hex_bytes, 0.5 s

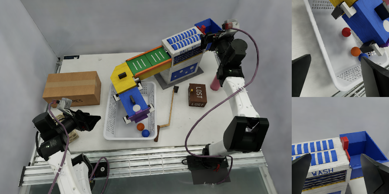R 295 536 654, -21 -15 97, 98 -7 20, 82. L -256 718 327, 55 26 80, 79 -48 -39, 83. Camera 932, -1 86 51, 100 1 0

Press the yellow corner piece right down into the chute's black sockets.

8027E372470D842823008800800800800800800000
